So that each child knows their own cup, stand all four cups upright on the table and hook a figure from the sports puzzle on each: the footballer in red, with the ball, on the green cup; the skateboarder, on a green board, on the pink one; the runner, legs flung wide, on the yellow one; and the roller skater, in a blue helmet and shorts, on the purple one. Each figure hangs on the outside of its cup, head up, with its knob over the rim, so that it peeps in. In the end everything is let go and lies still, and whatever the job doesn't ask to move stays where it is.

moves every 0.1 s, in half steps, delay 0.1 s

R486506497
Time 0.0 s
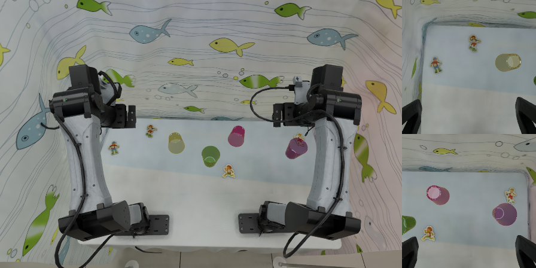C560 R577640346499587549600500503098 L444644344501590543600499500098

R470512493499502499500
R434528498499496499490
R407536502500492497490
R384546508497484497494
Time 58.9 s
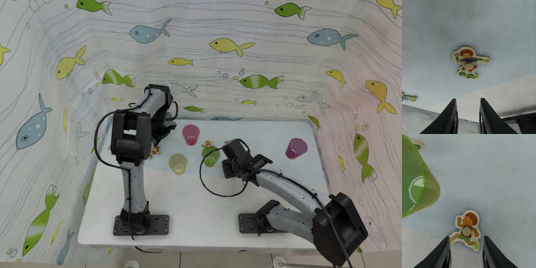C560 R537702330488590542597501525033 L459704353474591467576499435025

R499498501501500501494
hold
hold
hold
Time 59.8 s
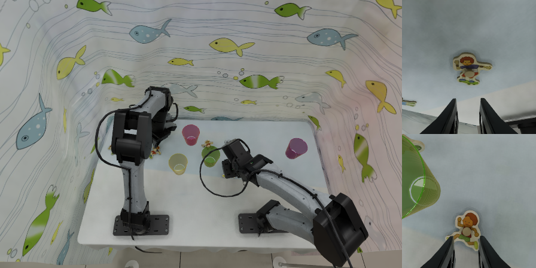C560 R537702330488590542597501525026 L459709353474591467576499435025

L501552499
L501536499501500499500
L501520499
L500508497
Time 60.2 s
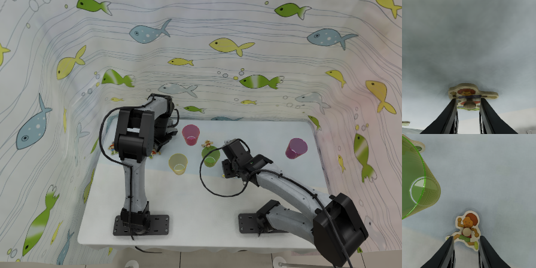C560 R537702330488590543597501525026 L459718353474591468576499435025

L500504494
L501504496
L501504496497500500495
L500502494497500500495
L499502496497500500494
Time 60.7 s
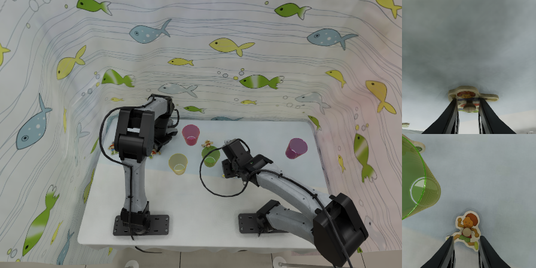C560 R537702330488590543597501525026 L459718353474591468576499435023

L500504497500500500494
L500504497500500500494
L499502496497500500494
L500502497497500500495
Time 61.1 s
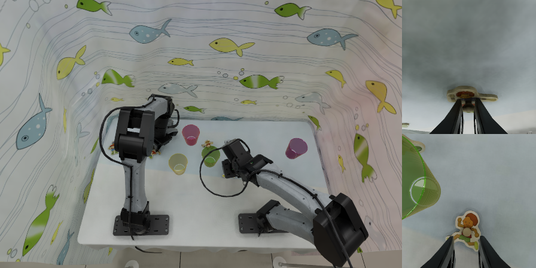C560 R537702330488590543597501525026 L459718353473591468576499435014

L499502499500500500495
L499502501500500500495
L499502499500500500495
L499502499500500500507
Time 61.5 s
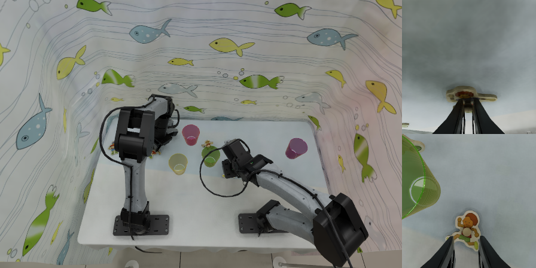C560 R537702330488590543597501525026 L459718353473591468576499435011

hold
hold
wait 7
L506470497510492493500
L511438497520486486500
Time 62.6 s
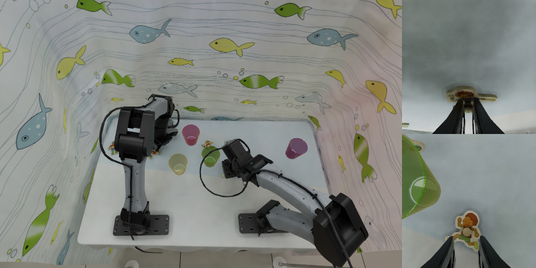C560 R537702330488590543597501525026 L459718353473591468576499435012

L531412494540480475500
L552386502561474462500
L562380509572474454500
L568392512574476449500
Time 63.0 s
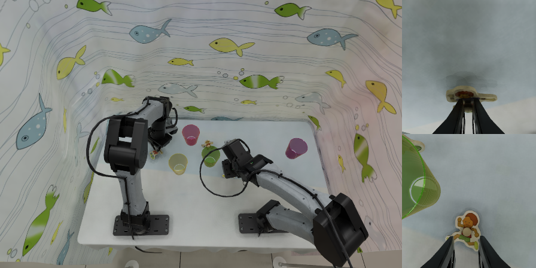C560 R537702330488590543597501525026 L462712350483596479580501440012

L571408512571482447500
L572414507568488444500
L579400523577498444500
L585384540585504444500
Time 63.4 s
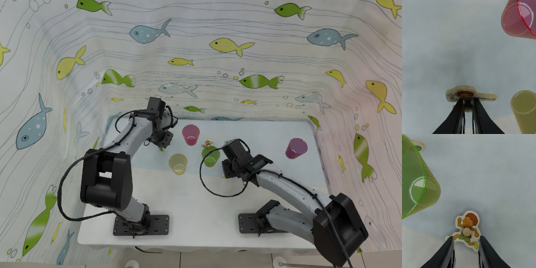C560 R537702330488590543597501525026 L472698354511596527587504450012

L602368540565516455500
L612362530540524469500
L607392526523526480500
L593406532518522485500
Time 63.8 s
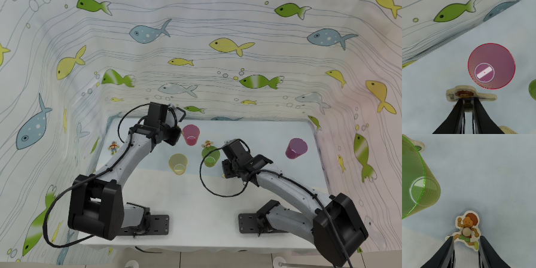C560 R537702330488590543597501525026 L484687359530580552584504446012

L557472514509514492500
L530518502503508494500
L513512499503504494500
L509504492
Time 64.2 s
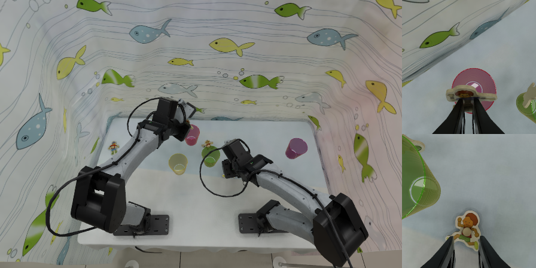C560 R537702330488590543597501525026 L495683362538576553579504439012

L510480499504502496500
L510472501507502493500
L510472501507502493500
L510472501506502494500
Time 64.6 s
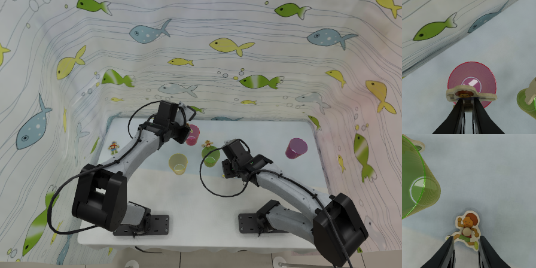C560 R537702330488590543597501525026 L494687361537578551579502439012

L507474501507502496500
L506474503507502496500
L504476504506500497500
L503482503
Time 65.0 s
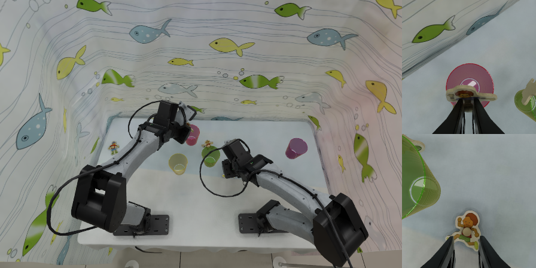C560 R537702330488590543597501525026 L495686361539577551578502438012

L501486504
L501488504
L501490504
L501492504
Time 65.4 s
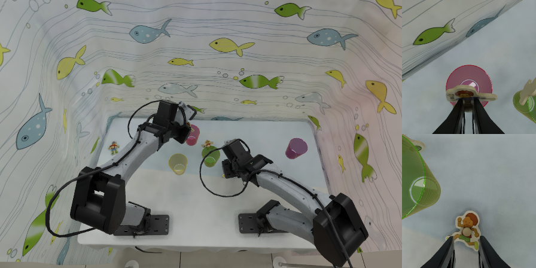C560 R537702330488590543597501525026 L495685361539576552578502438012

L500492506
L499494504
hold
hold
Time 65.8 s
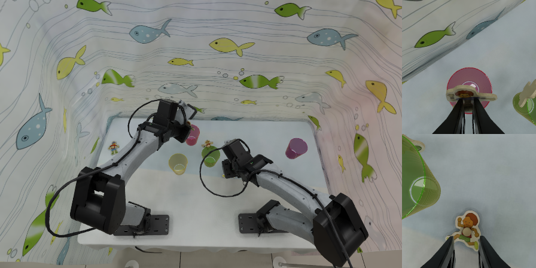C560 R537702330488590543597501525026 L496684361540575552578502438012

hold
L513510510503498492500
L527520519507498484500
L548518545523498475500
L556534554528502472500
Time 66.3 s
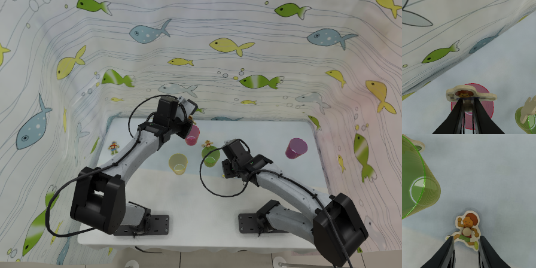C560 R537702330488590543597501525026 L498680365542569559579503439012

L546548544516502482500
L534554528501502490500
L514572503490502499500
L501588487486502503500
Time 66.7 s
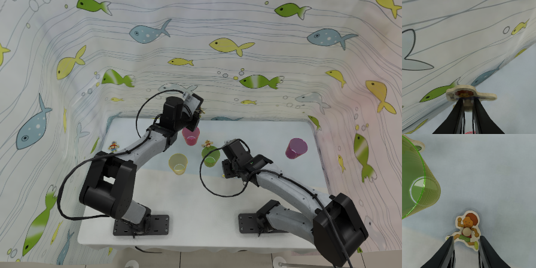C560 R537702330488590543597501525026 L507677377551548571579505439012

L494600475484502504500
L490608470483502506500
L486606466484502504500
L483598463487502504500
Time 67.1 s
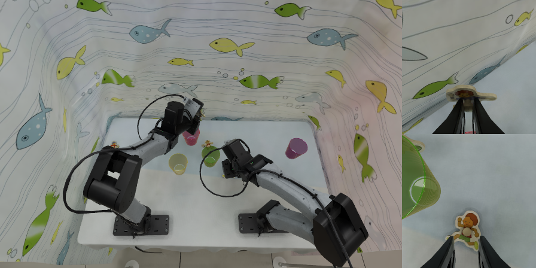C560 R537702330488590543597501525026 L507684376551548571579504439012

L482586465489502503500
L482578470487502504500
L486568477489502503500
L490562482490502504500
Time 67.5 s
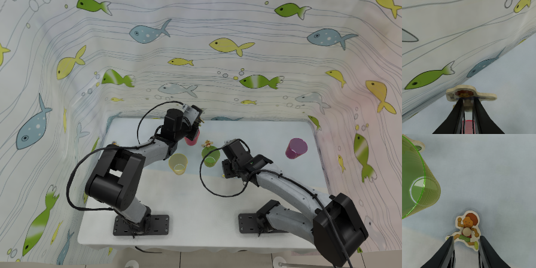C560 R537702330488590543597501525026 L506690373552548571579504439012

L489560483490502504500
L487556482489500506500
L489554480489500506500
L487552482489500506500
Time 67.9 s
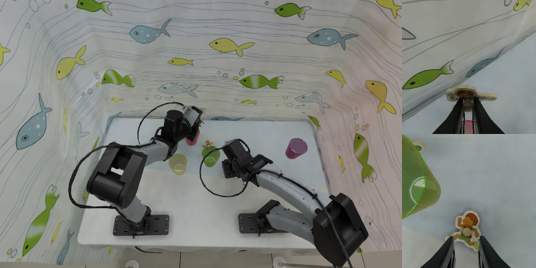C560 R537702330488590543597501525026 L506691373553547571579504438012

L487552482489500506500
L487550482490500504500
L489542486490500504500
L493522493
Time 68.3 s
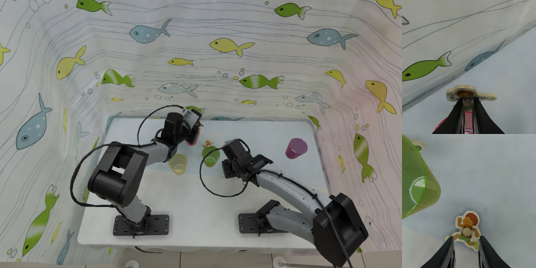C560 R537702330488590543597501525026 L505696371552550569579503438012

L496506499
L496504499
L497504497
hold
